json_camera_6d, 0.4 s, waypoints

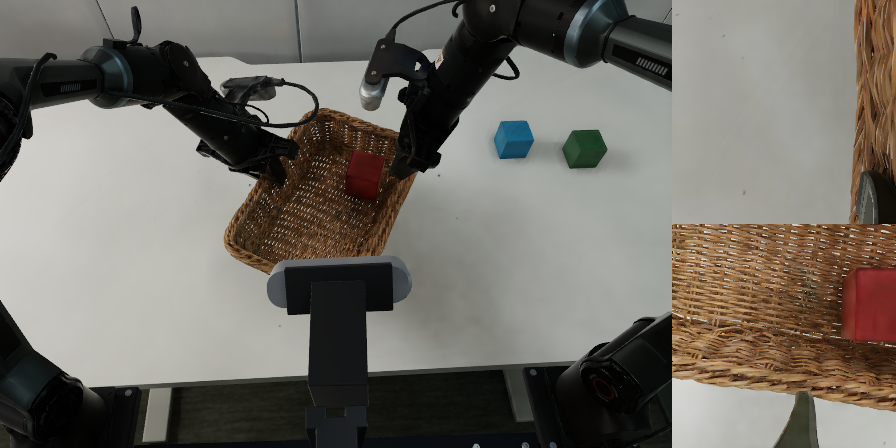R 88 -98 630, -30 46 83, 27 -80 54, 68. L -91 -72 719, 45 42 79, 84 11 -53, 14. Camera 708, 0 -54 -84
{"right": {"position": [0.088, -0.098, 0.630], "rotation": [-0.915, -0.386, -0.118, 0.267, -0.798, 0.540], "gripper": 0.068}, "left": {"position": [-0.091, -0.072, 0.719], "rotation": [0.308, -0.900, 0.309, 0.840, 0.105, -0.532], "gripper": 0.014}}

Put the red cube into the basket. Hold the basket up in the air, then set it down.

{"right": {"position": [0.093, -0.099, 0.626], "rotation": [-0.919, -0.377, -0.114, 0.264, -0.803, 0.534], "gripper": 0.069}, "left": {"position": [-0.091, -0.072, 0.719], "rotation": [0.309, -0.900, 0.309, 0.840, 0.105, -0.532], "gripper": 0.000}}
